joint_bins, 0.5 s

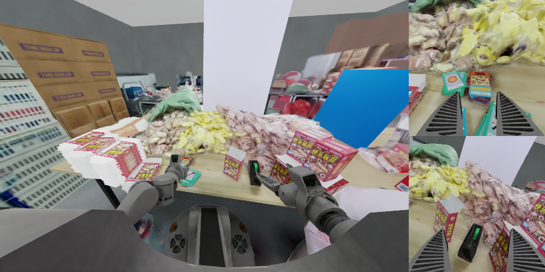R joints -155 7 5 -168 -20 -23 16, 117 -263 225, 94 -1 -33, 9 -95 31, 119. L joints 97 27 18 -133 -45 46 46, 299 167 78, 85 2 -52, 1 -100 -2, 69. Base. Camera -241 25 599, 87 0 -50, 0 -100 0

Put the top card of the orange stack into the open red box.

128 128 128 128 128 128 128 253 121 115 127 138 132 136 126 149 128 128 128
